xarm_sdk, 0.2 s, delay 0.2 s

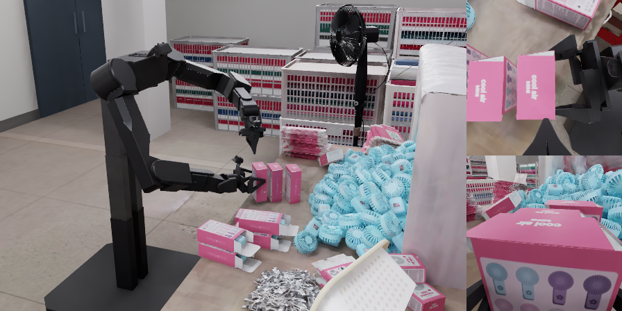R 456 92 101, 75 66 1, 66 -75 0, 78. L 426 125 199, 27 -44 -86, -85 -52 0, 0. Camera 978 -1671 866, -32 88 -34, 94 34 0
right.set_servo_cartesian([455.7, 92.5, 100.7, 9.3, -89.7, -148.0])
right.set_gripper_position(666)
left.set_servo_cartesian([426.0, 125.5, 199.4, 179.9, -31.1, -58.5])
left.set_gripper_position(0)

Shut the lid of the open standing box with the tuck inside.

right.set_servo_cartesian([452.3, 90.3, 89.7, -161.4, -89.2, 22.3])
right.set_gripper_position(644)
left.set_servo_cartesian([413.0, 145.3, 206.2, 179.7, -33.0, -58.2])
